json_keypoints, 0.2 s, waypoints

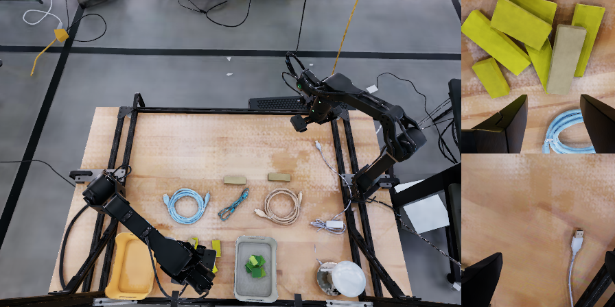R 227 -284 138, 1 0 -100, 44 -90 1, 80. L -217 138 95, 20 -3 -98, 17 99 1, 38. Camera -298 11 1043, 41 0 -91, 2 -100 1
{"right": {"points": [225.8, -283.6, 257.6, 204.8, -239.5, 137.2, 249.0, -328.7, 138.0]}, "left": {"points": [-240.6, 140.8, 213.0, -212.1, 166.3, 95.6, -221.9, 108.9, 95.1]}}

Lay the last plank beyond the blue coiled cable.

{"right": {"points": [225.9, -283.6, 257.8, 205.0, -239.3, 137.4, 249.1, -328.6, 138.2]}, "left": {"points": [-254.4, 158.9, 214.5, -220.5, 181.6, 97.9, -237.4, 126.0, 96.7]}}
